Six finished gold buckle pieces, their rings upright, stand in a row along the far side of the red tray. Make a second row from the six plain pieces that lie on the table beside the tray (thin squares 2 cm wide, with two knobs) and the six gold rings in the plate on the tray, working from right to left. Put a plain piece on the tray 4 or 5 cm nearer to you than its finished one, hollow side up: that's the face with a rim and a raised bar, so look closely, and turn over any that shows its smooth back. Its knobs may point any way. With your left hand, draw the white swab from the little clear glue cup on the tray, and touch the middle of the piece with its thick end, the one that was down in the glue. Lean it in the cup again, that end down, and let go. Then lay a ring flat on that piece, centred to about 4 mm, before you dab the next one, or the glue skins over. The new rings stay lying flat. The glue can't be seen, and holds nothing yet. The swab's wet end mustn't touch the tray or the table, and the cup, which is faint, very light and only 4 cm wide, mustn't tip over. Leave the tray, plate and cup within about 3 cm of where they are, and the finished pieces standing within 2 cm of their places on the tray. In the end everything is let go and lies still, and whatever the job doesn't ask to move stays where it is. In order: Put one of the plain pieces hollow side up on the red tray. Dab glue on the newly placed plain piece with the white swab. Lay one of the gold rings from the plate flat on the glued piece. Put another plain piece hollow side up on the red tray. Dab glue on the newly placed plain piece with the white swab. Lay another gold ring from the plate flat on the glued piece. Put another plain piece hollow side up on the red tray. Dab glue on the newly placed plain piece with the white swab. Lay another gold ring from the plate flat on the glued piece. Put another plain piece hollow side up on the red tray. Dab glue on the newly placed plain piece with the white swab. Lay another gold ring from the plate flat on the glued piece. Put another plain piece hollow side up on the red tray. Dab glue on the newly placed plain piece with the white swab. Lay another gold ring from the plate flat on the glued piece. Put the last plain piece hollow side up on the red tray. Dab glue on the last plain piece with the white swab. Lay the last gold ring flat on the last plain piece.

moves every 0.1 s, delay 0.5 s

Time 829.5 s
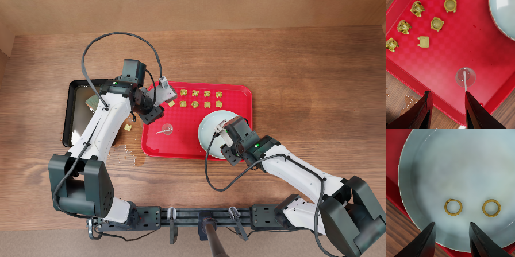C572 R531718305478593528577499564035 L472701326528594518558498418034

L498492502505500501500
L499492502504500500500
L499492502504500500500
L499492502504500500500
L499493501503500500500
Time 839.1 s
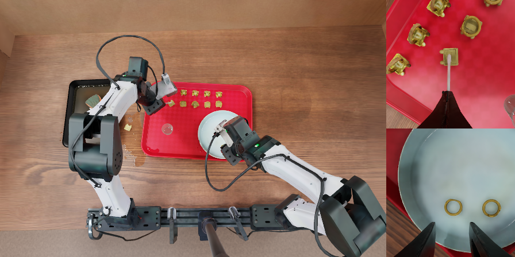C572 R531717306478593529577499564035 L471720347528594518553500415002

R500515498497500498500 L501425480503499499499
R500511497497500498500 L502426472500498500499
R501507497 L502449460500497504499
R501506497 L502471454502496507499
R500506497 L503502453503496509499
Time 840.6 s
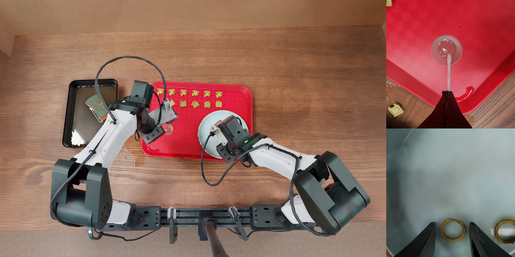C572 R529728308481595525577499564035 L470712317514599509558500418002

L502493501
L501496500
L501498500
hold
hold
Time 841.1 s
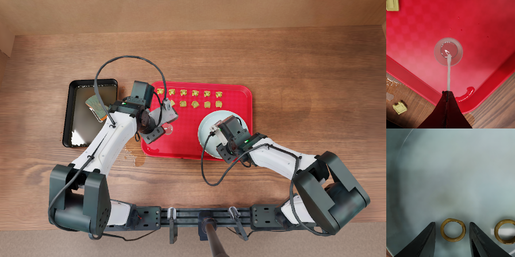C572 R529728308481595525577499564035 L470709318514598514558503418002

hold
L500507501498500500499
L501515503497500501499
L501523504495500501499
L501530504493500501499
L500529502493500501499
L500525502494500501499
L500517501496500501499
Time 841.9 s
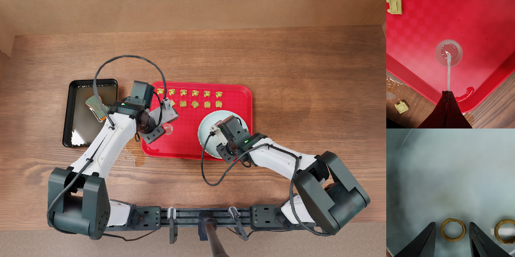C572 R529728308481595525577499563035 L471709318515598514558503418002

L500512500496500500499
L500508501
L500508501
L500508501
L500507501
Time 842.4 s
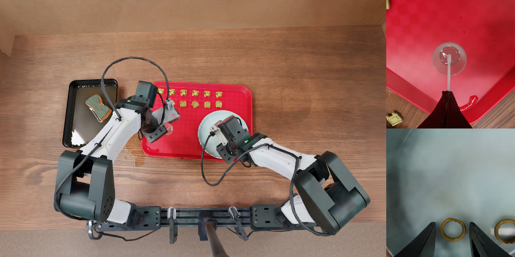C572 R529728308481595525577499563035 L471717319513599508558499418002

L500505502
L501502503
L501500503
L502500503
L501500501
hold
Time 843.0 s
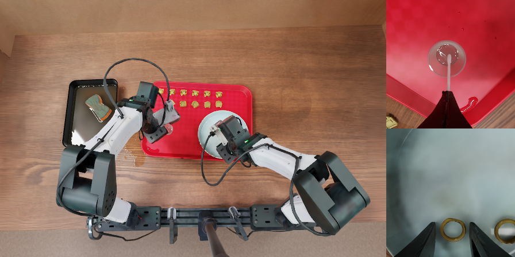C572 R529728308481595525577499563035 L471719318513599506558497418002

hold
hold
R499500500500500500478 L501500500500500500534
R499500500500500500478 L501500500500500500534
R499500501500500500489 L500500500501500500520
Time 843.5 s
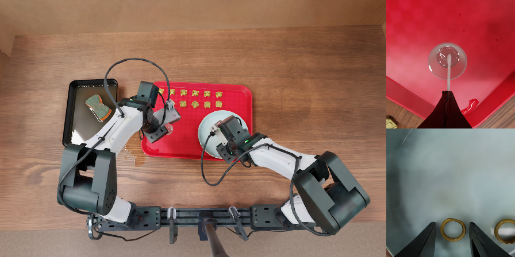C572 R529728308481595525577499563035 L471719319513599506558497418002

R500500501500500500490
R500500501500500500490
hold
R498492502503500502490 L500490501503500500500
R496484505505500504490 L501481504507500498500
R496466504507500506490 L498465503508496498500
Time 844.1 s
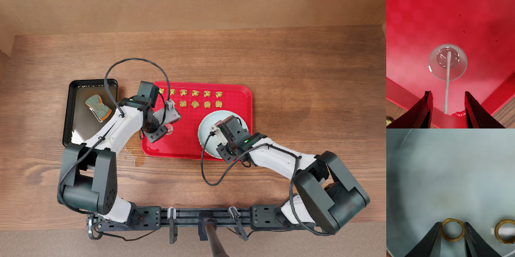C572 R529728308481595525577499563024 L472719319514599507558497418034

R496450503509500507490 L495452500508493498500
R479448519508500506490 L489449502505479497500
R463455535505500504490 L484449508504466496500
R450474544501500501490 L479458510503456496500
R446491545 L477466510503452497500
R445500545497501498490 L476477509503450499500
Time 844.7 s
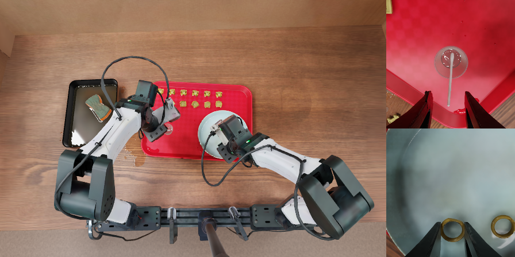C572 R530722308479594527577499563024 L471712318514598510559500419034

R445501546498501497490 L474483508503449500500
R444500549499501497490 L473488507503448501500
R444500549500501497490 L471490507503447502500
R449509545500501498490 L470491507504446503500
R453518542500501498490 L468490508505446503500
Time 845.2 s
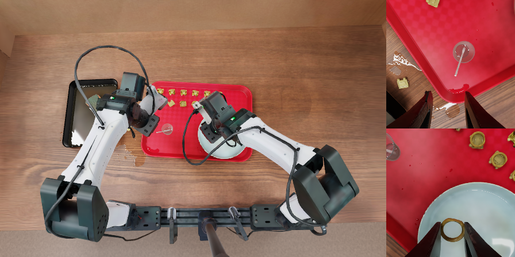C572 R510711325476593527577501564024 L465698321512598519588498453034

R467522529 L468495508505446503500
R477522519 L468500507504446504500
R489512507 L469519506504447503500
R494504503 L468535507505447502500
R497500501 L468552502504448501500
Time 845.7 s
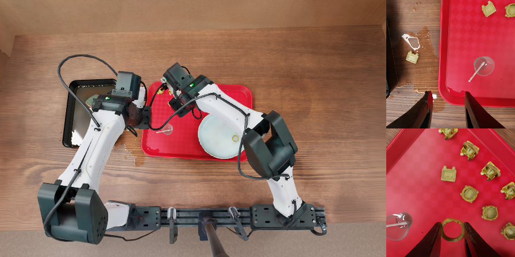C572 R487713345479595524577501563024 L458697323499598522599498512034

L468564493501450500500
R499502499 L474554490500459501500
R500503499 L478540489499468501500
R500504499 L484521491499479502500
R501504499 L487512491499487503500
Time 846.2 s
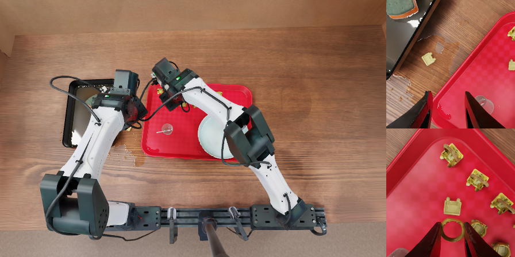C572 R481718350480595523578501563024 L449705328486596525573493568034

R501502500 L490508491498493504500
L491507491498495504500
L491506491497496504500
L491506491497497504500
L492505493498498504500
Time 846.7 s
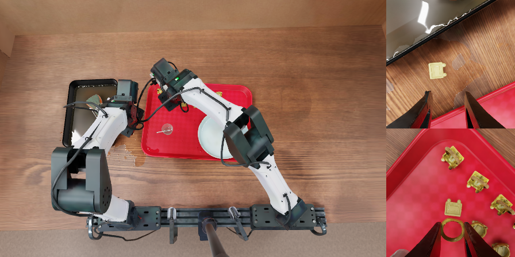C572 R481719350481595524578499563024 L444718328481596520545490589034

L494504495498498503500
L497502498
hold
hold
hold
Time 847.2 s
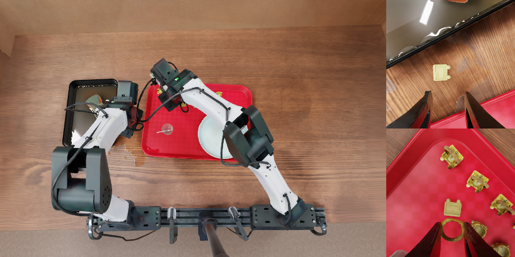C572 R481719350481595524578499563024 L443720326478596519542492590034

hold
R499508501 L498508502499500501500
R497515503 L496516503498500503500
R497521504 L494522505498500505500
R497524504 L493523505498500506500
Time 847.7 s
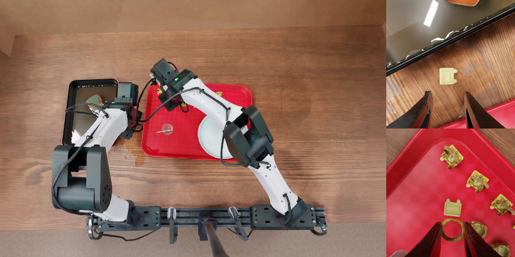C572 R481719350481595524578499563024 L442720326476596517541494591034

R497519504 L493519503498500505500
R497515504 L494515501498500504500
R498508503 L496508501499500503500
R498503503 L498504501
R498499503
R498499503
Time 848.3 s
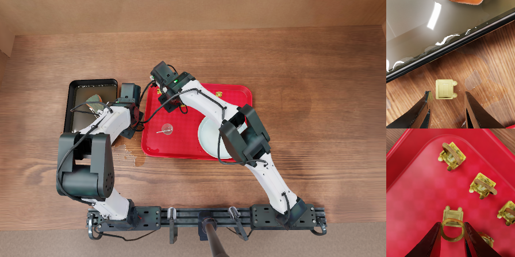C572 R480726351482595524578499563024 L440728327472595514540498591034

R498499503
R498499503
R499499502
hold
hold
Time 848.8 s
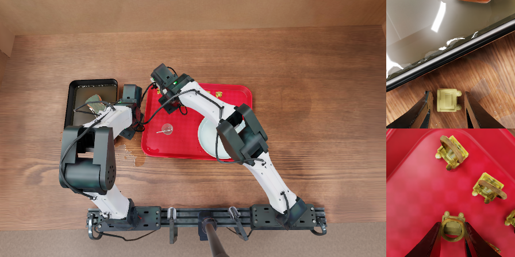C572 R480728351482596523578499563024 L439730327469594513540501592034

hold
hold
R500498501
R499496502501500501490
R499497502
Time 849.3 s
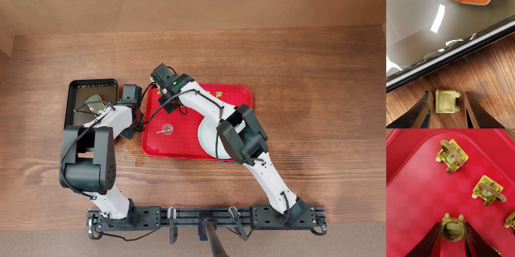C572 R480728352481595524578499563024 L439730328469594513540500592034

R500499501
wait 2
R503500498
R503501498
R502501498
R502501498
R503501498
R502500498
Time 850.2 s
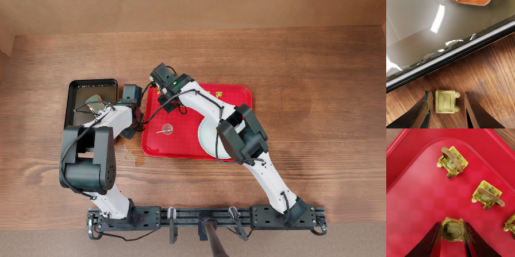C572 R479728353480595525578499563024 L439730328469594513540500592034

hold
R501498500
hold
R500498499
R500498499
hold
hold
hold
R500498499
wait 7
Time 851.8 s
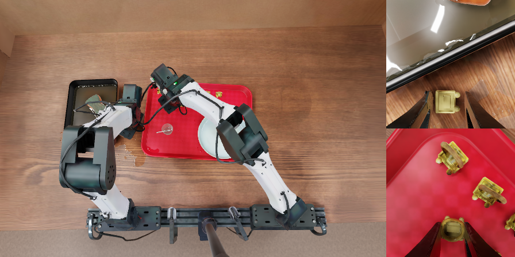C572 R479728352481595525578499563024 L439730328469594513540500592034

hold
R500498501500500500514
R500498501500500500512
R499498501500500500507
R498498502
R498498502
R498498503
R497490504502500502500 L500500500500500500478
R496482505503500503500 L500500500500500500478
R498465502504500504500 L500493502502500500489
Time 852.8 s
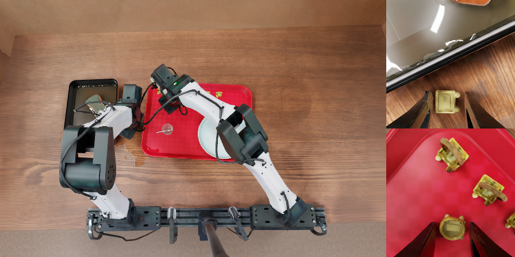C572 R480728351481595524578499563035 L439730328469594513540500592034

R500448501506500505500 L500485506505500500494
R519447490506495505500 L501468505508500500494
R539459478505489504500 L502451503510500500494
R557482467502484502500 L511436511505501502504
R565498465501482501500 L521431520499502504500
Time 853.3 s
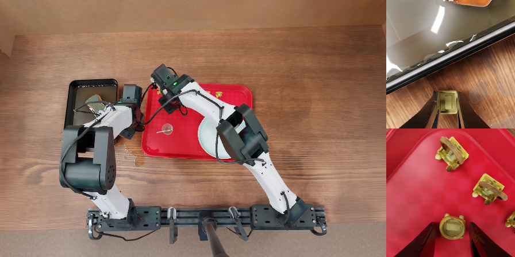C572 R480727351481595524578499563035 L439730328469594513540500592019

R567505463500480500500 L538444543502504503500
R564505460500478501500 L547461556506504501500
R561502460501477502500 L552486553504504500500
R560501461502477503500 L553498549502504499500
R558502461502476503500 L545512542504502498500
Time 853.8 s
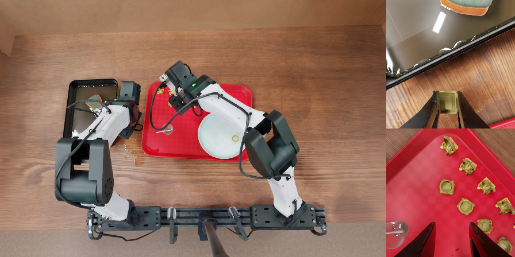C572 R495711343472592528571500571035 L442716326468594510542505591019

R558504460503476504500 L536522535506501496500
R553513462505476502500 L522524521505500497500
R548522463506477501500 L514521514503499498500
R532525471506481500500 L508512508503499499500
R521523479506485500500 L506509505
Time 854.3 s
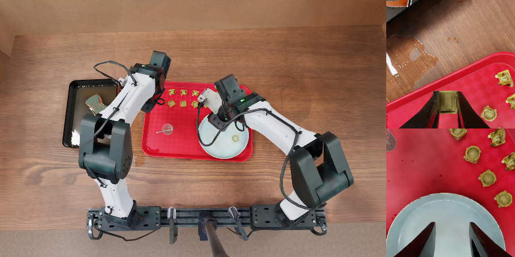C572 R524710328465591521554501584035 L462713348469594514551504586019

R508514488504489501500 L504502503
R503509492502493501500 L502501499
R500505495501496501500 L502500498
R500505495 L502500498
R501505495 L502499498
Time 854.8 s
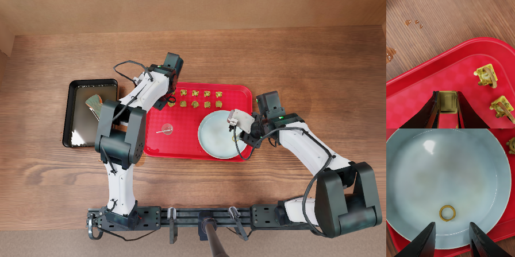C572 R543716316461590520536495593035 L467723353471594518551499586019

R501506495 L502499498
R500505496 L502499499
R500503498
hold
hold
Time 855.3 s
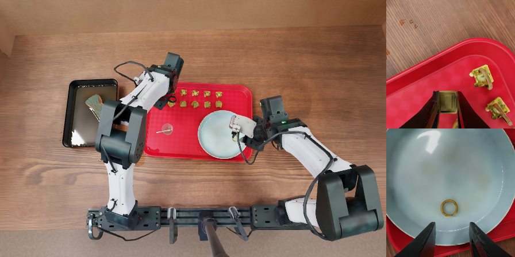C572 R543717315460589521530492595035 L467724353471594518551499586019

hold
hold
L500505500499500500500
L500511500498500500500
L500516500
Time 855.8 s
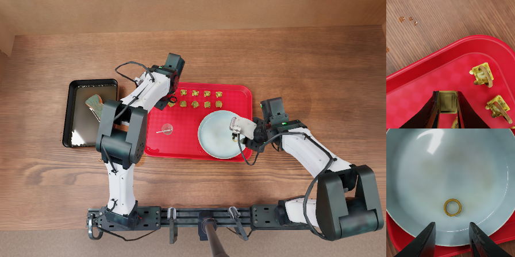C572 R543718314459589520530493595035 L468724353471594518551499586019

L500518501498500501500
L500512501
L500507501
L500502502
L500501502
L500501502
L500501502
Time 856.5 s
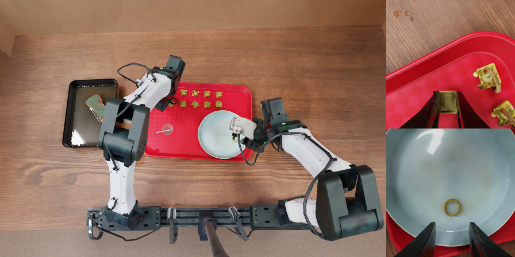C572 R543718314459589520530493595035 L468728353470594516551502586019

hold
hold
hold
hold
hold
